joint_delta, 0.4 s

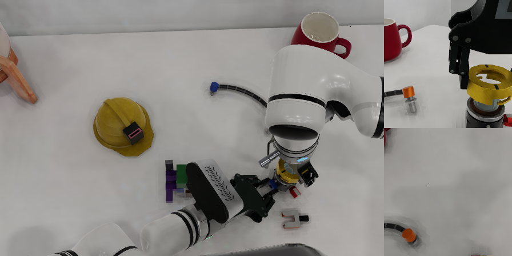R joints 61 94 -140 -86 56 92 137, 327 -183 94, 11 -22 -97, -90 -43 -1, 50. L joints -41 -121 166 51 -69 14 20, 312 -146 25, 37 -78 -51, -91 -43 0, 18. Camera 98 21 775, 43 -5 -90, -12 -99 0

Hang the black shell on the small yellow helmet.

R503510496514497500502488 L499500502500500503496489
